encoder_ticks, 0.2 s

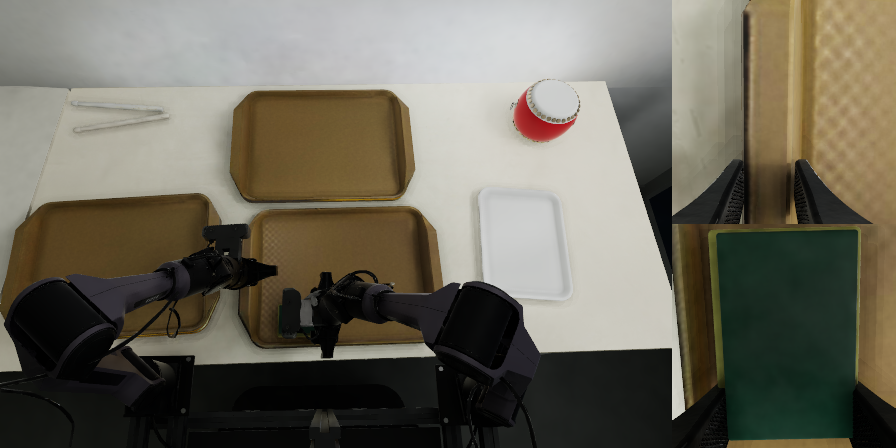R joints 55 110 -49 22 23 -50, 129 8 24, -1 25 -97, 100 5 0, 56. L joints -39 92 -30 21 18 -60, 221 165 38, 26 -7 -96, 7 -99 10, 27. Camera -12 -13 942, 36 -1 -93, 3 -100 2
2669,3295,1489,2303,2307,1477,56,1599,3098,1705,2282,2253,1368,27

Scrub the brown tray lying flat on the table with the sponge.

2610,3249,1603,2391,2261,1356,15,1599,3098,1705,2282,2253,1368,0
